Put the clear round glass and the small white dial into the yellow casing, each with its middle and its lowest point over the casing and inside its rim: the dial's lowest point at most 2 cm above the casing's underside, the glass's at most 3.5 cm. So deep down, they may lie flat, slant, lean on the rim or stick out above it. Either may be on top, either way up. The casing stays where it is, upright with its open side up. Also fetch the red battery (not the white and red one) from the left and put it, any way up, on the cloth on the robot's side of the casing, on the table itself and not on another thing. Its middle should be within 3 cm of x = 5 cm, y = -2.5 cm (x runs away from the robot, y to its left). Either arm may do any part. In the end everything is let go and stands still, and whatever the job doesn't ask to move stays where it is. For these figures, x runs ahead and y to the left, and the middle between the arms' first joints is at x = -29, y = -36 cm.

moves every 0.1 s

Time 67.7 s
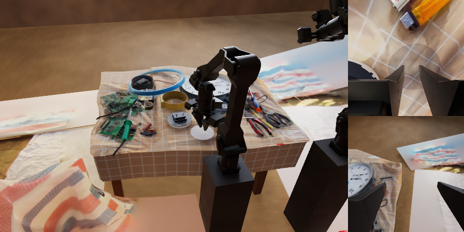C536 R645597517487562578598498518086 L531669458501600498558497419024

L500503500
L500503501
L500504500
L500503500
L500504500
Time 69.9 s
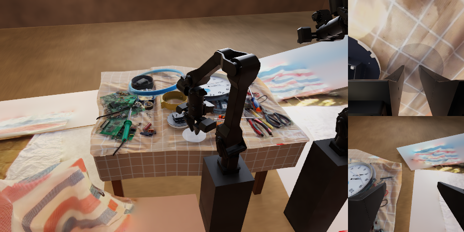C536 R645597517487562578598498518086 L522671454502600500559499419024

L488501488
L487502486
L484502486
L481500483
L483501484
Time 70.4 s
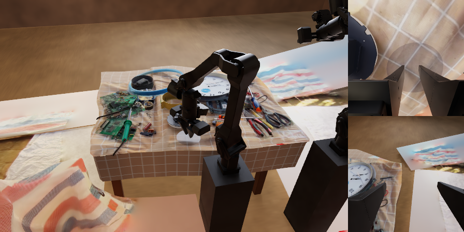C536 R645596517487562578598498518086 L515671449502600499558498419024

L489501490
L488502490
L488503491
L489502491
L489502491
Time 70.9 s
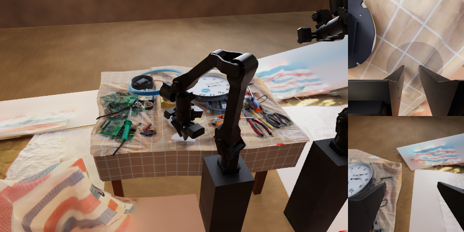C536 R645596517487562578598498518086 L509671445502600500558499419024

L489503489
L486502489
L486502488
L489502489
L483502486
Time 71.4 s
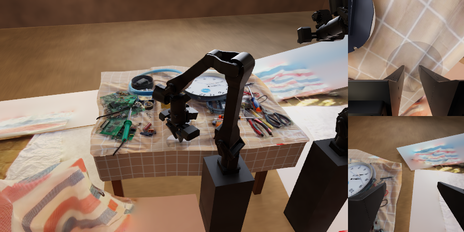C536 R645596517487562578598498518086 L503671442502600500558499419024

L485502486
L488502489
L488502489
L491500491
L486500490
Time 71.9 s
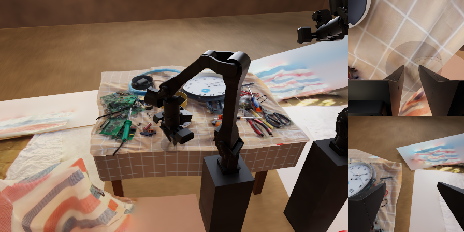C536 R645596517487562578598498518086 L498671438503600500559498419024

L492496493
L499493499
L500475500500499500537
L499459500501499500537
L500471500500500500522
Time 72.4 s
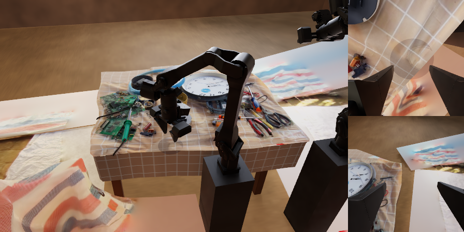C536 R645596517487562578598498518086 L497661437503600499559498419061

L501491499
hold
hold
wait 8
L500500500501500501500
L501500497505500503500
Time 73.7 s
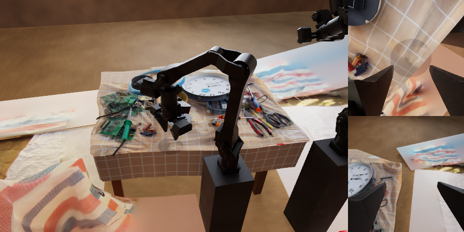C536 R645596517487562578598498518086 L497660436502600500559499419061

L503501492509500506500
L505502490513500510500
L506503489515500513500
L506505488516501516500
L506507488515502519500
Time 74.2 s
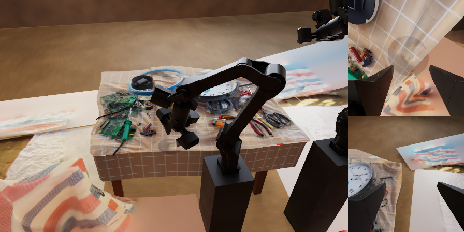C536 R645596517487562578598498518086 L500662431481595523555530422061

L505509490513502521500
L503510492511502521500
L501510493508502521500
L500509495506503519500
L499508496504502514500
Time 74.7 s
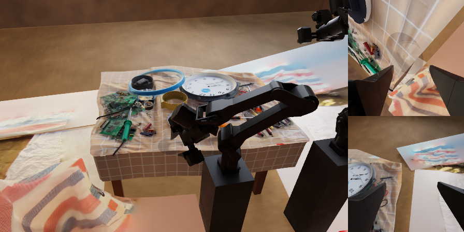C536 R645596517487562578598498518086 L501666427453579539538558428061

L499505497502501509500
L499501499500500504500
hold
hold
hold
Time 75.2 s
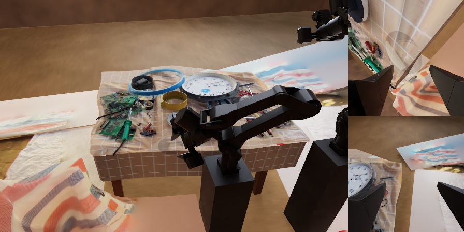C536 R645596517487562578598498518086 L500667427449576540534560428061

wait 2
L498504502
L497509503
L496511504
L496511504501501500500
L496509504
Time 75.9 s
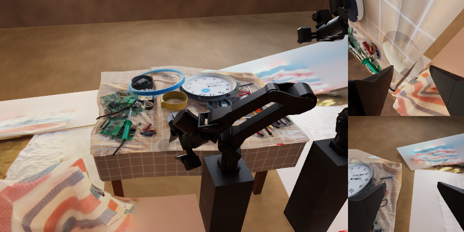C536 R645596517487562578598498518086 L498671428448575541533561428061

L496508503
L496508503
L497508503
L499505502
L500502501
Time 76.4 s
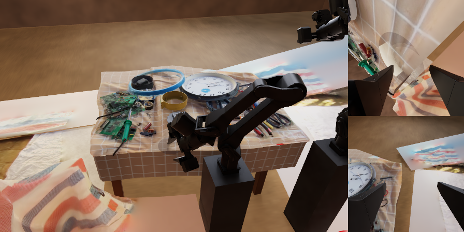C536 R645596517487562578598498518086 L497674430448575541533562428061

L500501500500500499492
L500501500499500499492
L500500500500500500485
L501500500500500500492
L500500500500499500485
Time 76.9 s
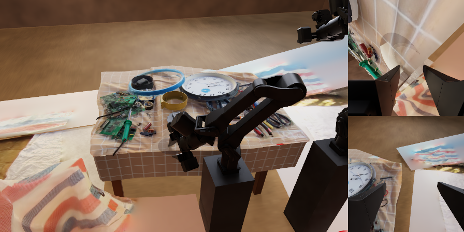C536 R645596517487562578598498518086 L497674430448575541533562428038

L501502499499499499485
L499496500500500500485
L500494501500500499485
L501493502499500499492
L502493503499500499486
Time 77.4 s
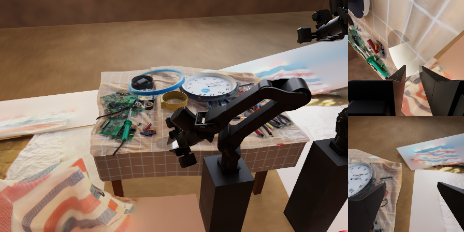C536 R645596517487562578598498518086 L495669431446573542531564429019

L501491503499500499488
L500488504500500499492
L501488503500500499491
L500487503500500499492
L500484505500500499492
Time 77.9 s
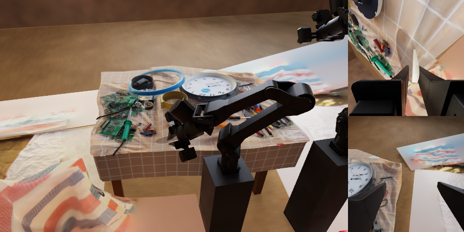C536 R645596517487562578598498518086 L495663433447574541532562429009

L499482505500500499493
L499480506500500499494
L499479507
L500472512
L500465515
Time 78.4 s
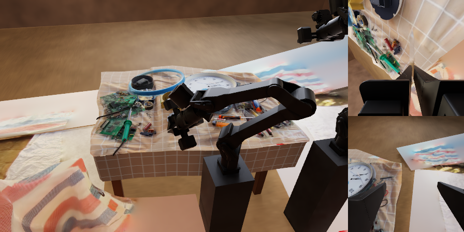C536 R645597517487562578598498518086 L494652437449576540533560428001

L501460518
L501458520
L502475513
L501491504
hold
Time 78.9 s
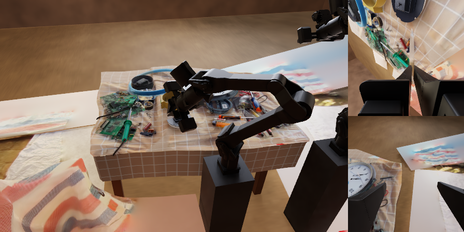C536 R645597517487562578598498518086 L494640443449576540534561428001

hold
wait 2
L499499504
L496496513501501499500
L493493526503503498500
L491490540505505497500
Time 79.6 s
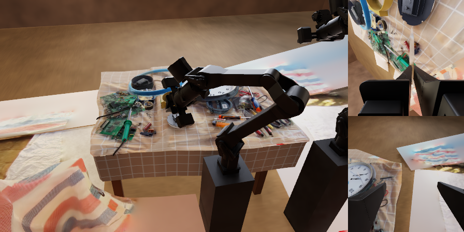C536 R645597517487562578598498518086 L493638450451576543532561428001

L492491553505506495500
L495493564505506494500
L499498571505507494500
L504504574505507494500
L510508574505506494500
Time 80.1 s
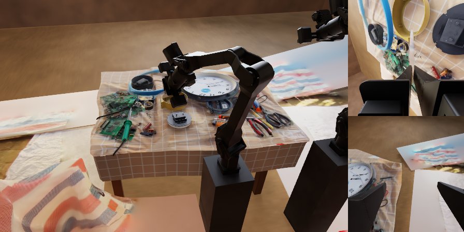C536 R645597517487562578598498518086 L491637480463576553531564429001

L516511570504506493500
L519513559503505494500
L516512545502504496500
L511508527502502498500
L504503510
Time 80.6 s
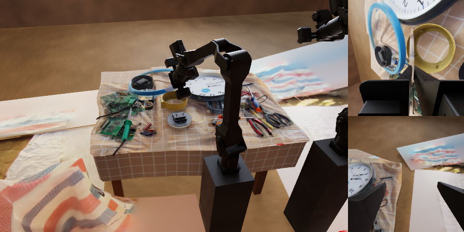C536 R645597517487562578598498518086 L500644506475576559530564430001

hold
hold
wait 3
L499505503
L499511505
L498514506
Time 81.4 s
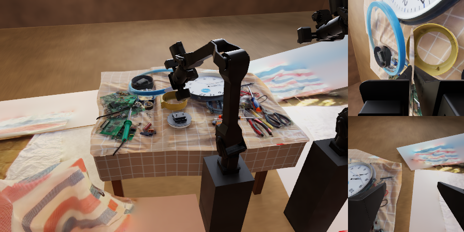C536 R645597517487562578598498518086 L499647508474576559531565430001

L498514505
L499509503
L500509501
L500512500
L501513500
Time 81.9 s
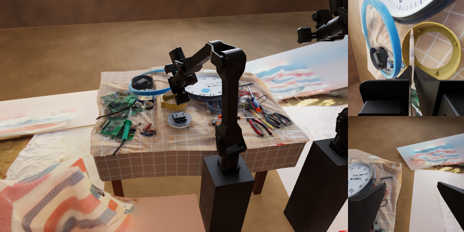C536 R645597517487562578598498518086 L499653508474576559531565430001

L500513500
L500513501
L500512500
L501507499500500499517
L501503498500500499517
